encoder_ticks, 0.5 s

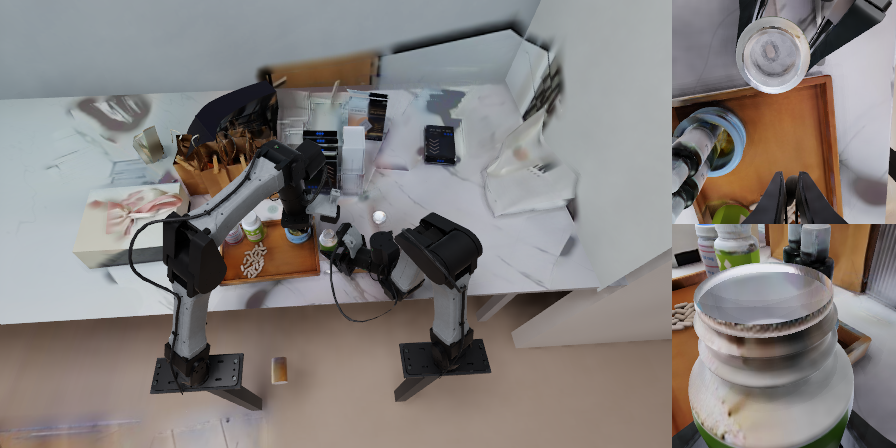R joints 32 111 22 74 -24 -6, 300 -32 66, 53 81 -25, 83 -55 -1, 48. L joints -39 119 117 -85 8 55, 300 29 168, -6 -13 -99, -100 8 5, 8. Camera -174 -28 923, 54 -3 -84, -6 -100 0
2415,3315,2295,2886,1778,1980,48,1607,3401,3375,1075,2138,2678,8

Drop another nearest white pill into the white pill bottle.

2415,3315,2295,2886,1778,1980,37,1558,3511,3498,1090,2176,2266,4
